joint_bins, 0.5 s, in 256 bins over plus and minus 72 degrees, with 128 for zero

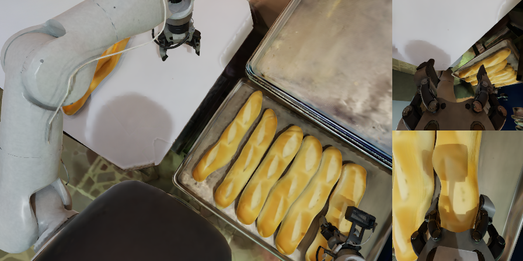R joints -69 17 45 -120 8 13 18, 376 -427 20, 57 6 -82, 11 -99 0, 86. L joints 136 76 -109 -54 -82 41 -76, 522 253 194, -10 -7 -99, 62 -79 0, 90. Camera 208 -10 890, 20 13 -97, 56 -83 0

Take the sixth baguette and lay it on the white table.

130 132 128 127 131 126 129 170 128 128 128 128 128 128 128 191
